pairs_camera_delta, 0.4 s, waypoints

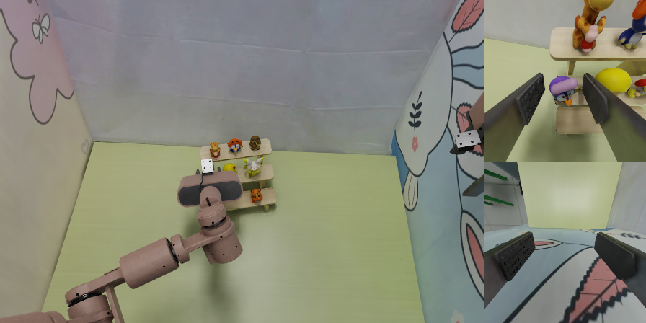R 406 15 702, -1 53 85, 4 -85 53, 82. L -92 34 1068, -10 -22 97, 99 -12 7, 50. Camera 1062, 0 -52 -85

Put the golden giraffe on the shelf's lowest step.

R: position x=+1 y=+2 z=-1 | L: position x=+9 y=-27 z=-35 rotation rx=+0.3 ry=+0.7 rz=+0.7 grip=-2
